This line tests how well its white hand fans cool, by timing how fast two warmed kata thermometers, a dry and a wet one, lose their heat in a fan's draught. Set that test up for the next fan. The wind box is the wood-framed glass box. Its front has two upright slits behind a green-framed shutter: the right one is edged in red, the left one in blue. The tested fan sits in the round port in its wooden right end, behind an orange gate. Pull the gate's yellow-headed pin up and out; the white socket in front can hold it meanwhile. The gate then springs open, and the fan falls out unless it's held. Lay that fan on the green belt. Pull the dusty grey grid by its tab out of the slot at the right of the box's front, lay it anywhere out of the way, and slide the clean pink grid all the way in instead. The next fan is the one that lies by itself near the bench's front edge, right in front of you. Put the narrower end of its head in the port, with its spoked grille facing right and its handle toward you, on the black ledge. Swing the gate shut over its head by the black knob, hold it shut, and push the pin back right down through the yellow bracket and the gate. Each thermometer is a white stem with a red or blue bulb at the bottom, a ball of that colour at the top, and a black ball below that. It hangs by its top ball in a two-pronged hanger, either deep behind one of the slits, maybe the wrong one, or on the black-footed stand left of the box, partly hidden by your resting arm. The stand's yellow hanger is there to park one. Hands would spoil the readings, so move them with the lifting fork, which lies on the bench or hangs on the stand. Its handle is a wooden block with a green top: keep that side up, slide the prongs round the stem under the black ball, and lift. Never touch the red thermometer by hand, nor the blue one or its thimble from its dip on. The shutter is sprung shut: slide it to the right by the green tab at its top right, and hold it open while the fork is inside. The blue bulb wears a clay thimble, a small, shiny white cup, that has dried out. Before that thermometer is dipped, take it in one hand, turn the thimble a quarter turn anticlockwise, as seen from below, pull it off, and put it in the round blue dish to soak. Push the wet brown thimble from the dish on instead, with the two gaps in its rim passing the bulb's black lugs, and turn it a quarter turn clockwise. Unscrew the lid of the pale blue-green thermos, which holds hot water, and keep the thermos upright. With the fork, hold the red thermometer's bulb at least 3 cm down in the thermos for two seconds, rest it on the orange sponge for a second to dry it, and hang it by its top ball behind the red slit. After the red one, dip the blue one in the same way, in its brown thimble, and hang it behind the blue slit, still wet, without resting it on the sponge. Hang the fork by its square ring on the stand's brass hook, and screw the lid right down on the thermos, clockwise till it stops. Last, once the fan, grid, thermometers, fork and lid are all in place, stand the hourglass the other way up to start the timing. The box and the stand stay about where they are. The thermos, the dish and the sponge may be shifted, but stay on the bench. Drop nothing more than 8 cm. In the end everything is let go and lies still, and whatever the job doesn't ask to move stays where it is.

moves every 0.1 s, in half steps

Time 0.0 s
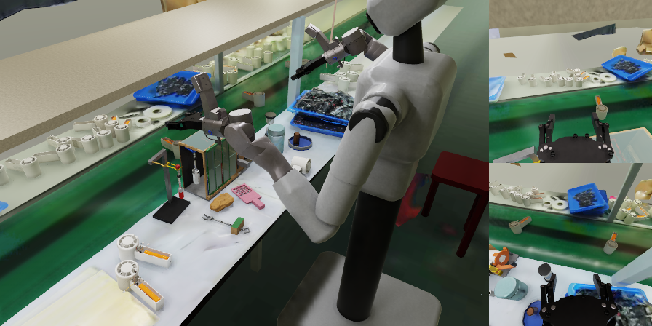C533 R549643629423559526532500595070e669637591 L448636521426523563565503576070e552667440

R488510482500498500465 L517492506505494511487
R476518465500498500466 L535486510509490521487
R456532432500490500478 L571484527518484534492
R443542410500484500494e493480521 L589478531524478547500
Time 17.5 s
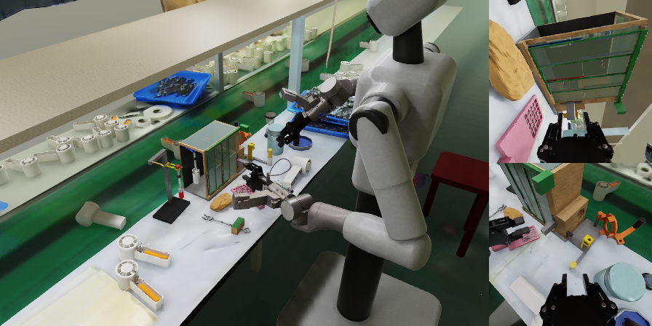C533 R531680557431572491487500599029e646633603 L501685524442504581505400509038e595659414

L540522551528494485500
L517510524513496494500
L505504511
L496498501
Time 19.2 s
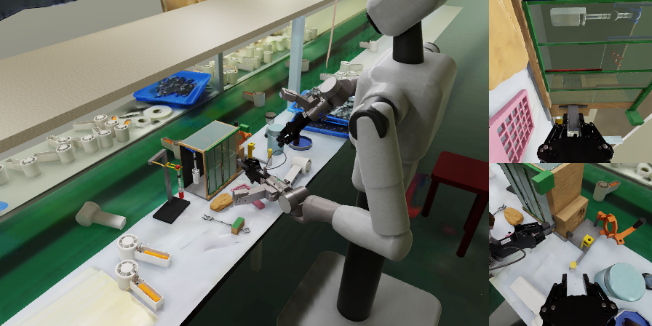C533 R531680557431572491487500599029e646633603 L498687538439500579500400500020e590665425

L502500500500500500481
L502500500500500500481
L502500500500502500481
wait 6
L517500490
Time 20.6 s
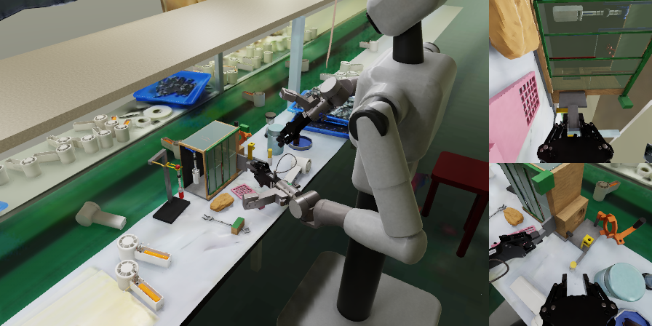C533 R531680557431572491487500599029e646633603 L507687532440499580500400500020e596661418

L553500466e520472452
L554500469
L556500469
L550500470
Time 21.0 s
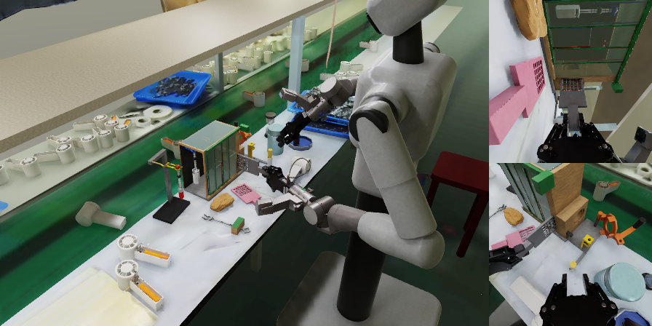C533 R531680557431572491487500599029e646633603 L516687526440499580501400500020e600656411

L546500471
L528500483
L511504493
hold
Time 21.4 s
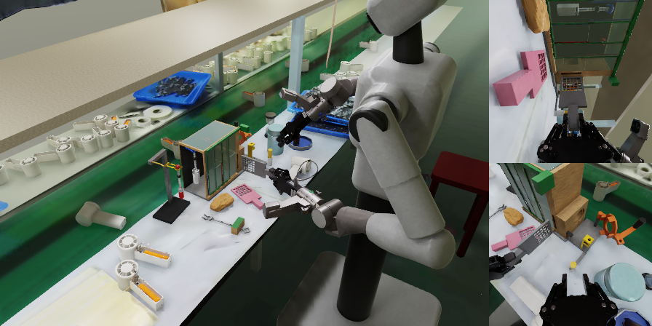C533 R531680557431572491487500599029e646633603 L522687523440500580500400500020e603652407

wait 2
L508494483496498501490
L514488468489500505490
L496486439474502515490
L470486414459502523490
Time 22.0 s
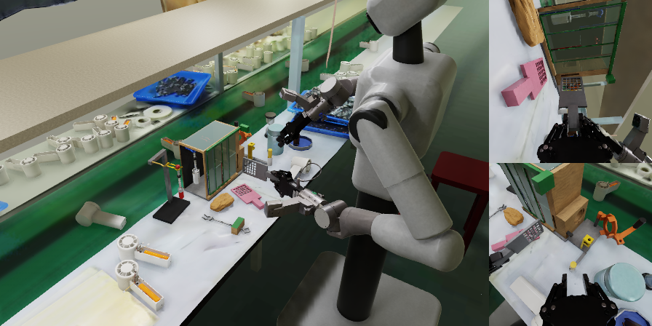C533 R531680557431572491487500599029e646633603 L522685514441506580508401513020e603645400

L452482387448502532490
L445480372439502537490
L434484371438502543490e484418434
L425486378442504545490e484432452
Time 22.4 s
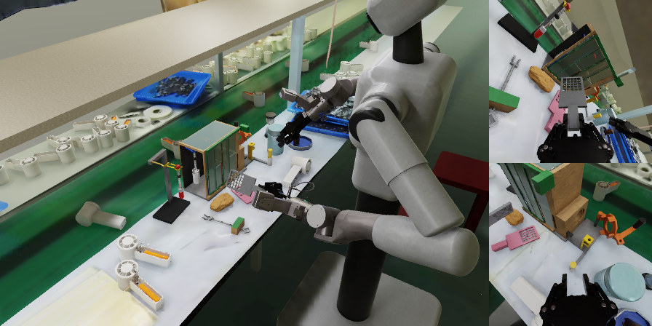C533 R531680557431572491487500599029e646633603 L509682489438522575534421551020e599631386

L414510380436498540490
L409526386433490538490
L409532392435484534490
L410540394435480532490
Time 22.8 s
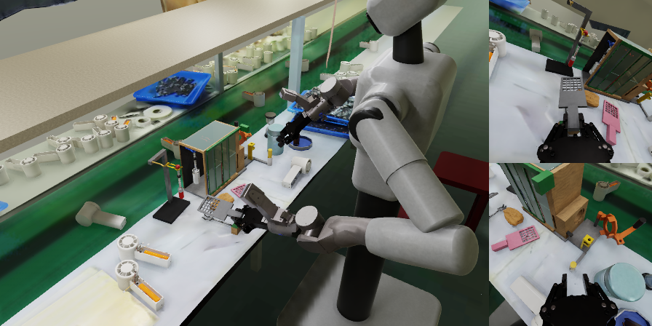C533 R531680557431572491487500599029e646633603 L491688466425536555545466583020e595627382

L419538409442482529490e486534512
L429536423451484524490e488542519
L458544452472488515490
L482550480489494507490
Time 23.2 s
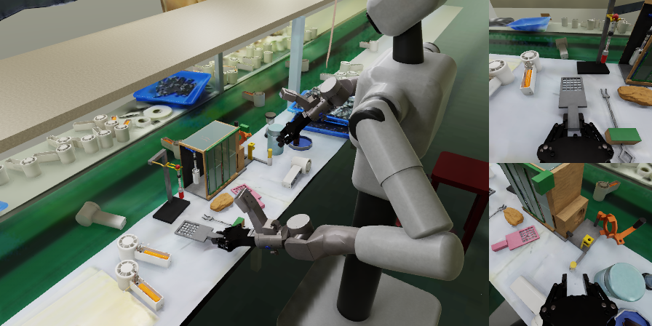C533 R531680557431572491487500599029e646633603 L480697453415538537539499592020e592633384

L495544493
L496530498
L498514500500500500519
L500504500500500500519
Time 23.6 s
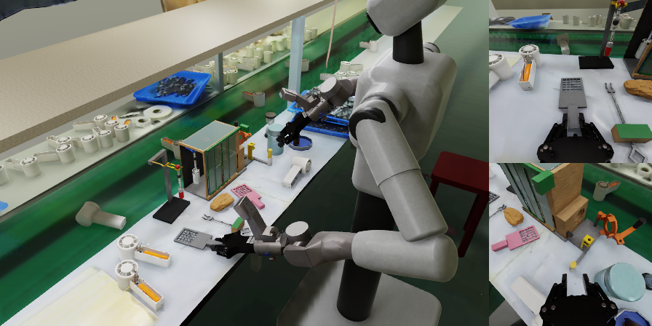C533 R531680557431572491487500599029e646633603 L479701452414537536539500592021e591636386

L502504498500498498515
L502504498
L502504498
L502506498
